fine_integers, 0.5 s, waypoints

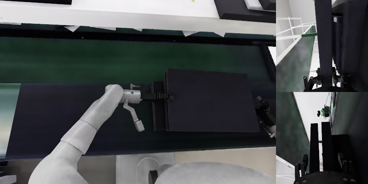R 329 -466 105, 85 53 4, 5 0 -100, 70. L 341 -17 141, -5 -100 -3, 5 3 -100, 24. Camera 157 198 753, 33 -12 -94, -5 -99 11
32931,-46597,10463,-13964,7579,-8202,6990,34104,-1719,14065,-1144,-22534,21789,2389

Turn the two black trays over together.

33061,-45276,10418,-14095,7200,-7806,7012,33988,-1649,13222,-1255,-22600,21625,0
